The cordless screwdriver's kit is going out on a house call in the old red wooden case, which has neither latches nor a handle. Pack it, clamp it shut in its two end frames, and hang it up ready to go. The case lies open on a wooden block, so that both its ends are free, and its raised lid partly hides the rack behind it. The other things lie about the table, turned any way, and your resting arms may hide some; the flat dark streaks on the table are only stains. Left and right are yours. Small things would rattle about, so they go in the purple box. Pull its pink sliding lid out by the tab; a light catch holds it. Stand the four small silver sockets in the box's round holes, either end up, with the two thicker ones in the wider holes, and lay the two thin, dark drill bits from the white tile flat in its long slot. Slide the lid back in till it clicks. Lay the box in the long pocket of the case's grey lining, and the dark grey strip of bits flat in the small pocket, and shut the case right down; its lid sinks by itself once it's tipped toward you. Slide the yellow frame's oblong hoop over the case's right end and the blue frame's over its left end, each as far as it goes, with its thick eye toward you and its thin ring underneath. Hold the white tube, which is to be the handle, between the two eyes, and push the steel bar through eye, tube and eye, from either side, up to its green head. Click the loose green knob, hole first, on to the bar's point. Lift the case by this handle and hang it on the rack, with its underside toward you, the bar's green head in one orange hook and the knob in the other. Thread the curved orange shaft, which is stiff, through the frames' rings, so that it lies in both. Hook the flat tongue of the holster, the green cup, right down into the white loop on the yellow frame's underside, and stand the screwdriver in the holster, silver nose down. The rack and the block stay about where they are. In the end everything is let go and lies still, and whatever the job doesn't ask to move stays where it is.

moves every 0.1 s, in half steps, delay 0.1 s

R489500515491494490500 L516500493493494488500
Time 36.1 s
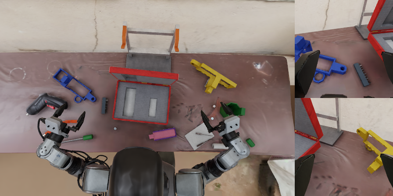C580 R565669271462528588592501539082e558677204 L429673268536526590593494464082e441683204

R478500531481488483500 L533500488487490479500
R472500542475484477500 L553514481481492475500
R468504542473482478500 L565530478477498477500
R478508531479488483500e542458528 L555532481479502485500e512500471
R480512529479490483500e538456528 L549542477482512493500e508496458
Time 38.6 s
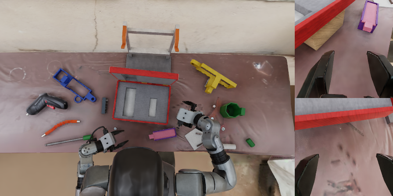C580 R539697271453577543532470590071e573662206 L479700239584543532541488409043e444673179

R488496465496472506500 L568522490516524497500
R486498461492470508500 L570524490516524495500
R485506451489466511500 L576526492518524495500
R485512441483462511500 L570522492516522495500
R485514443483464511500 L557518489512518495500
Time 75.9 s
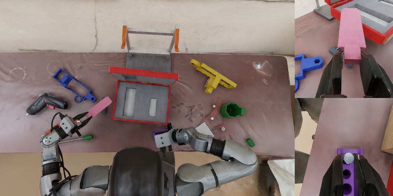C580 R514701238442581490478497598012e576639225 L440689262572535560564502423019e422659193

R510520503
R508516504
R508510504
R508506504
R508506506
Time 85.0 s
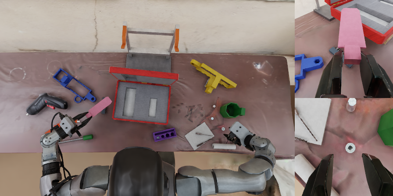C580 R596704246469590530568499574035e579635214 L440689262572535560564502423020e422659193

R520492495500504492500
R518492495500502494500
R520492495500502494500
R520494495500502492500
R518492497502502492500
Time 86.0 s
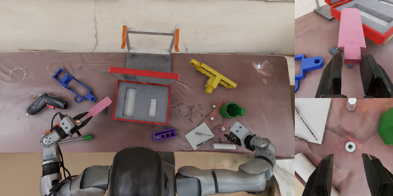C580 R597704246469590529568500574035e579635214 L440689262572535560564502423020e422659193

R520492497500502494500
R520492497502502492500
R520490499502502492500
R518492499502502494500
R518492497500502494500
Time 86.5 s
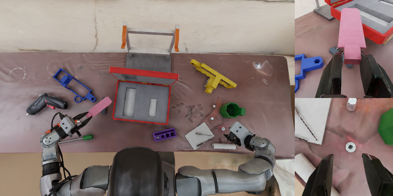C580 R596704246469590530568500573035e579635214 L440689262572535560564502423020e422659193

R520492497500502492500
R518490497502502494500
R520492495502502492500
R520490497502502492500
R520490499502504492500
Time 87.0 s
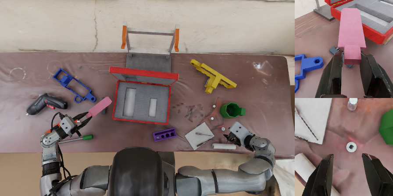C580 R596704246469590530568500574035e579635214 L440689262572535560564502423020e422659193

R520492497500502494500
R520492495500502494500
R522490497500502492500
R518490499502504494500
R518490499502504494500
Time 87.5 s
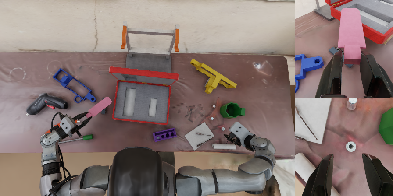C580 R597705246469590529568500574035e579635214 L440689262572535560564502423020e422659193

R520490497502504492500
R520490497502502492500
R520492497500502492500
R520494495500502494500
R520494495500502494500
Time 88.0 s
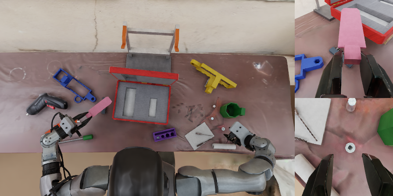C580 R596704246469590530568499573035e579635214 L440689262572535560564502423020e422659193

R520492495500502494500
R518490499502502494500
R518492499502504494500
R518492499502504494500
R518492499502504494500
R518492497502502494500
R518492499502502492500
R518492499502502492500
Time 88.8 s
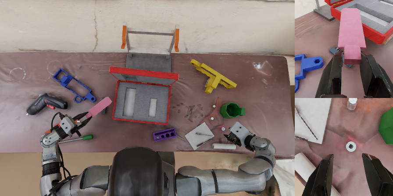C580 R597704246469590529568500573035e579635214 L440689262572535560564502423020e422659193

R518492497500502494500
R520492495500502494500
R520492497500504492500
R518492499502504492500
R518492497500504494500
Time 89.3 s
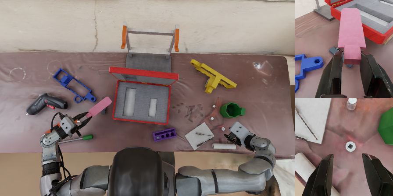C580 R597704246469590530568499573035e579635214 L439689262572535560564502423020e422659193

R520492495500502494500
R522492495500502492500
R518492497502502494500
R518492497502502494500
R518492497502502494500
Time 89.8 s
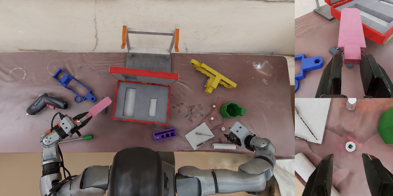C580 R597704246469590529568499573035e579635214 L439689262572535560564502423020e422659193

R518492499502502494500
R518492499500502494500
R518492499500504494500
R518498499502504492500
R520504501502504492500
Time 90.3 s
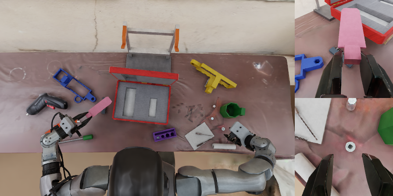C580 R597704246469590530568500573035e579635214 L439689262572535560564502423020e422659193

R520508501501502490500
R522510499499502490500
R524508499499502490500
R522506499499502490500
R520504499499502490500
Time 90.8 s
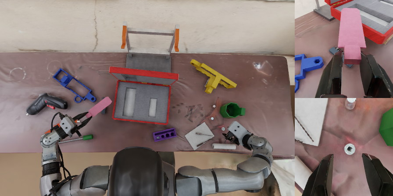C580 R597707247470590530568498573035e579637215 L439689262572535560564502423020e422659193

R518506501500502492500
R516508499500502492500
R516510499500502492500
R518504499500502492500
R516506499500502492500
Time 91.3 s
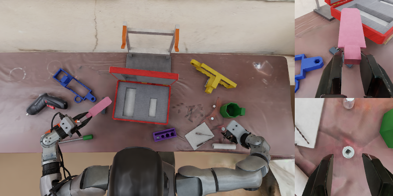C580 R596710248471591530568497573035e579639215 L439689262572535560564502423020e422659193

R518506499500502492500
R516508501500502492500
R516508501500502492500
R518504499500502492500
R520500495498502494500
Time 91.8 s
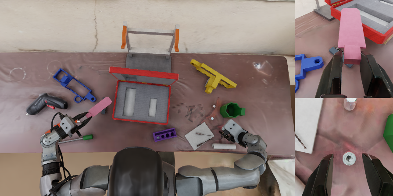C580 R595713249471591530568497573035e579641216 L439689262572535560564502423020e422659193

R522496495500502494500
R522492495500504492500
R520492499502504494500
R518492499500502494500
R518494497500502494500
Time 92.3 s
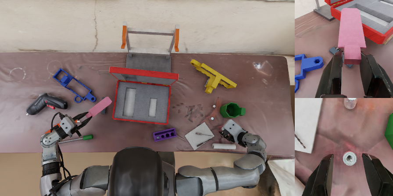C580 R595714249471591530568498573035e578642216 L439689262572535560564502423020e422659193

R520492497502502494500
R520492497500504492500
R520492497502502492500
R518492497500502494500
R520494493500502494500
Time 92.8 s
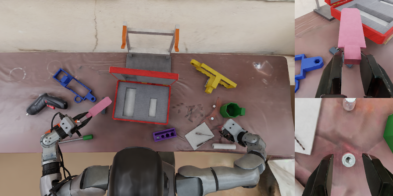C580 R595713249471591530568497573035e578641216 L439689262572535560564502423020e422659193

R520494495500502494500
R518494497500502494500
R518494497500502494500
R518494497500502494500
R518494497500502494500
R518494497502502494500
R520494497502502494500
R520494497502502494500
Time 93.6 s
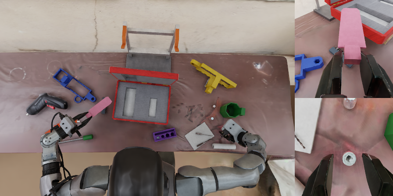C580 R595713249471591530568498573035e578642216 L439689262572535560564502423020e422659193

R518492497502502494500
R518492499502502494500
R518492497500502494500
R520492497500504494500
R518492497502504494500
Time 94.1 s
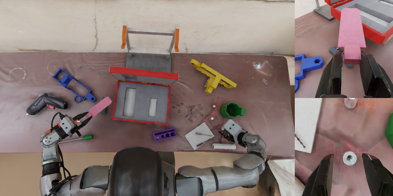C580 R595714249471591530568498573035e578642216 L439689262572535560564502423020e422659193

R520492497502502494465
R520490499502502494465
R522490501502502492479
R518490499502504494486
R518492499502504494486
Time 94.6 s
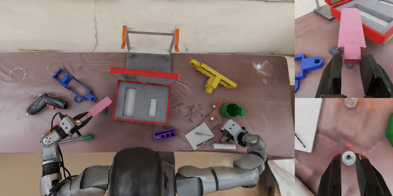C580 R595714248471591529568498573015e578642216 L439689262572535560564502423020e422659193

R520490499502502492486
R522492497500502492490
R520492497500502494490
R520492497500502494490
R520492497500502494490
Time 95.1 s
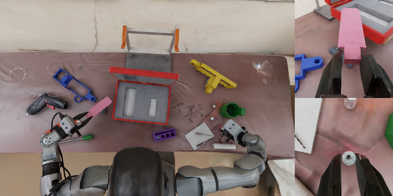C580 R595713249471591530568498573015e578642216 L439689262572535560564502423020e422659193

R520492499502502494490
R520492499502504494490
R518492499502504494490
R518492499502504494490
R520492499502502492490
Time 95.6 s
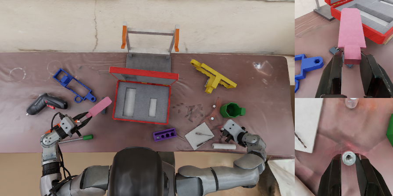C580 R595714248471591529568498573015e578642216 L439689262572535560564502423020e422659193

R522490499502502492490
R520492497502502492490
R520492497500502494490
R520492497500502494490
R522490497500502492490
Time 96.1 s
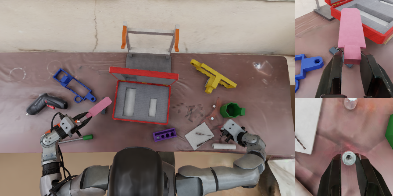C580 R595714249471591530568498573015e578642216 L439689262572535560564502423020e422659193

R520490499502502492490
R520492497502502494490
R520492497502502494490
R522490499502502492490
R518490499502502494490
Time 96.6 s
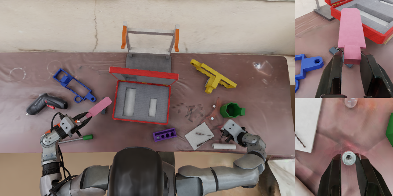C580 R595714248471591529568498573015e578642216 L439689262572535560564502423020e422659193

R520490499502502494490
R520492499502504494490
R522492499502504494490
R518492499502502494490
R520492499502502494490
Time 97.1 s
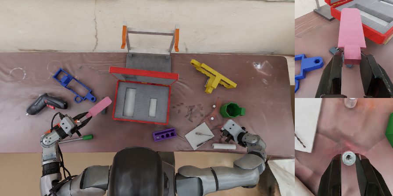C580 R595714248471591530568498573015e578642216 L439689262572535560564502423020e422659193

R518490499502502494490
R520490499502502494490
R518492499502502494490
R520492499502502494490
R518492499502502494490
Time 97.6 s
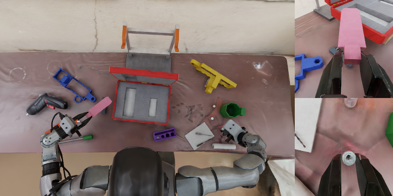C580 R596714248471591529568498573015e578642216 L439689262572535560564502423020e422659193

R518490499502504494490
R518490499502504494490
R520492499502504494490
R522492499502502492490
R522492499502502492490
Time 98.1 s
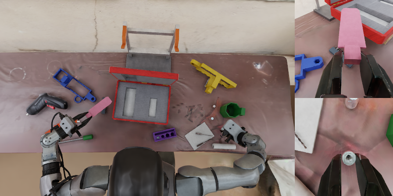C580 R595714248471591529568498573015e578642216 L439689262572535560564502423020e422659193

R520492499502502494490
R518492499500502494490
R512472499502500496490
R502452502502498500490
R474450497502484500490
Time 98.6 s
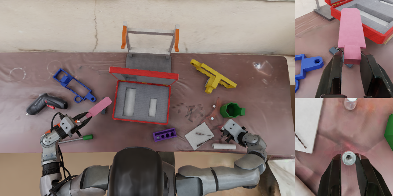C580 R595712249471591530568498574015e578640216 L439689262572535560564502423020e422659193

R450458497504472500490
R459474492502474496490
R453480489502472496490
R447478489502468496490
R457482490502474496490
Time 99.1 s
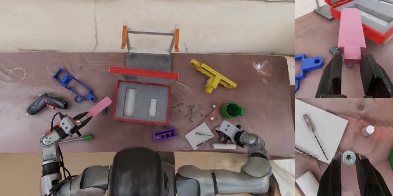C580 R584704248464590526553498584015e578630214 L439689262572535560564502423020e422659193

R453486491500472496490
R445486487500468494490
R459488490500474494490
R453490489498472494490
R447488491496468492490
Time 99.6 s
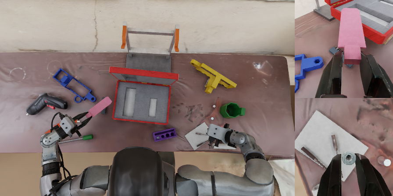C580 R571701246459590516533498594015e577623213 L439689262572535560564502423020e422659193

R459488492498474492490
R456488492498474492490
R447486491496472492490
R452486495498474494490
R450490495500474494490
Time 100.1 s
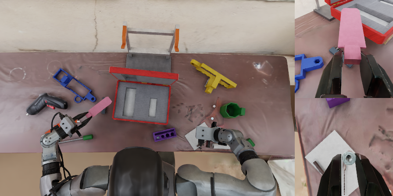C580 R558699244459591505512500599015e575620212 L439689262572535560564502423020e422659193

R442492497502472496490
R440492497502472496490
R440500497504476498490
R446506497506478500490
R450508499508480500490
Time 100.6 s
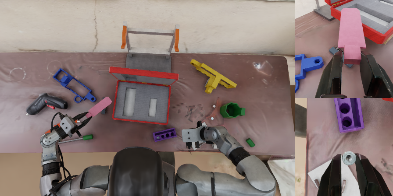C580 R544698243460591497491500600015e576621213 L439689262572535560564502423020e422659193

R466504504508486500490
R476508503506490498490
R480512503506492498490
R480512503506492500490
R486510505506494500490
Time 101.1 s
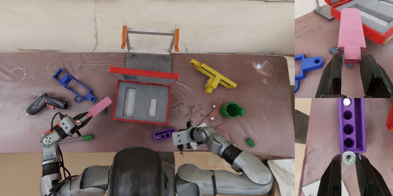C580 R536700242459591495481497598015e577626216 L439689262572535560564502423020e422659193

R494512506
R500514506
R504516506
R506518504
R504516504
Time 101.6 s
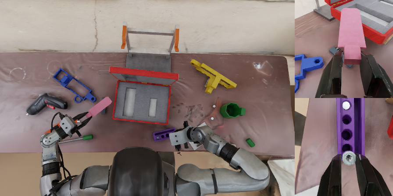C580 R534702242459591496478495597015e577629218 L439689262572535560564502423020e422659193

R506510502
R506506502
R506502502
R506502502
R504502502
R504502502
R506502502
R504502502
R504502502
R504502502
R504502502
R504502502
R504502502
hold
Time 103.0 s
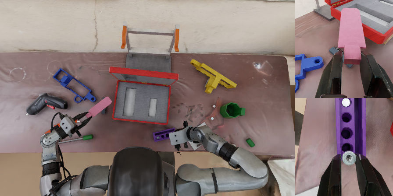C580 R534704242459591496479495598015e578630218 L439689262572535560564502423020e422659193

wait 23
R496504500
R490506499
R488510499
R486510497
R490508499
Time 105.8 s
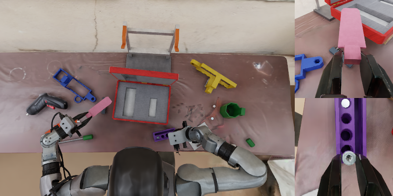C580 R533705242460591496479495598015e578632219 L439689262572535560564502423020e422659193

R494504498
hold
hold
hold
R498504500
R498510500
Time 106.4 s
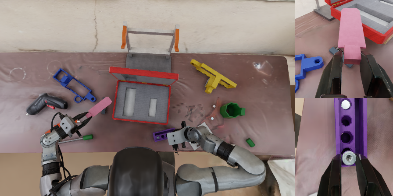C580 R533706242460591496479495598015e578633220 L439689262572535560564502423020e422659193

R498514500
R500514500
R502510500
R502506500
R502504500
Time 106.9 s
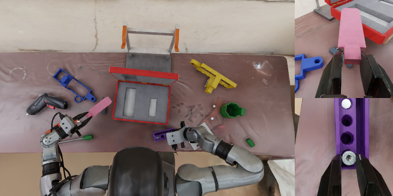C580 R532708242459591496478495597015e578634220 L439689262572535560564502423020e422659193

R502504500
R502504500
hold
R502504500
hold
R504498500
R506492500
R506488500
R502484498
R498482500
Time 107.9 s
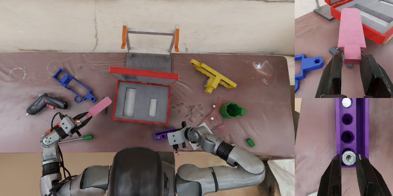C580 R534707242461592497479494598015e578633219 L439689262572535560564502423020e422659193

R498480500
R498486500
R498492500
R496496500
R496496500
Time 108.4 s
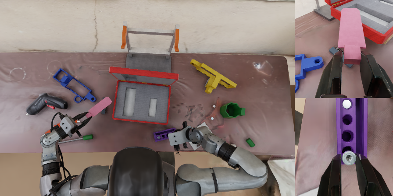C580 R534705242461592497478494597015e578631219 L439689262572535560564502423020e422659193

R496496502
R498496500
R498498502
hold
hold
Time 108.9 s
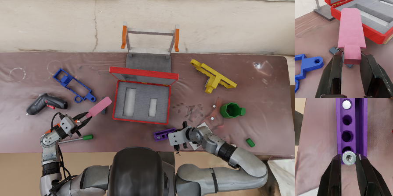C580 R534704242460592497479494598015e578631218 L439689262572535560564502423020e422659193

hold
hold
hold
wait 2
R500506502
R500512504
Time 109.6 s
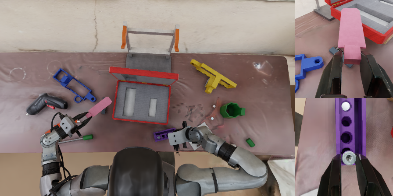C580 R533704242460591496479494598015e578631219 L439689262572535560564502423020e422659193

R502512504
R504508500
R506506498
R504504496
R504504496
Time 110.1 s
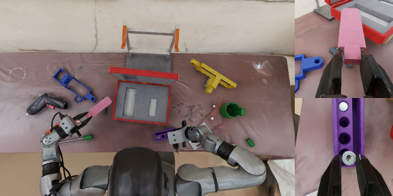C580 R533705243459591496479494598015e578633219 L439689262572535560564502423020e422659193

R504508496
R504512498
R504516498
R504518500
R506514498
R506510498
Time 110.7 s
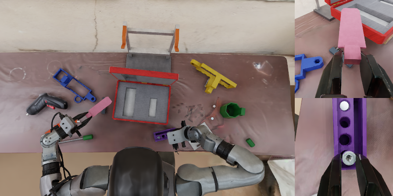C580 R533707243459591496479495598015e578634220 L439689262572535560564502423020e422659193

R506508498
R504508498
R504508498
R506508498
R506508498
R506508498
R506504498
R508498498
R510494497
R508488498
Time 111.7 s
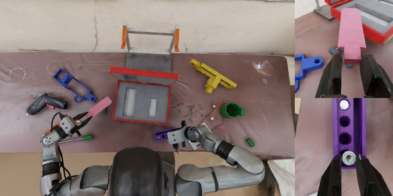C580 R533707243460591496479494598015e578634220 L439689262572535560564502423020e422659193

R502486496
R500484498
R500490498
R500494500
hold
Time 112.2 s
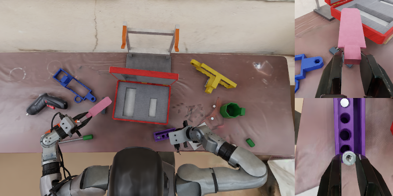C580 R534705243460592497479494598015e578631219 L439689262572535560564502423020e422659193

hold
hold
hold
hold
hold
hold
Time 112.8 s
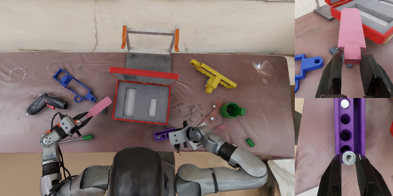C580 R534704243460591496479494598015e578631219 L439689262572535560564502423020e422659193

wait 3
R496506498
R494510496
R496512496
R500508496
R500506496
R502506496
R502504496
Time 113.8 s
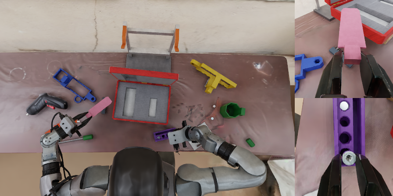C580 R533705243459591496479494598015e578632219 L439689262572535560564502423020e422659193

R502508496
R502514496
R502518496
R502518498
R502512498
R502508496
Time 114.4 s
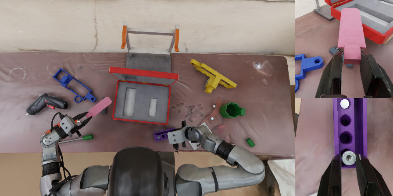C580 R533707243459591496479495598015e578634220 L439689262572535560564502423020e422659193

R502506496
R502506496
R502504496
R502504496
R502504496
R502504496
R502504496
R502504496
R502504498
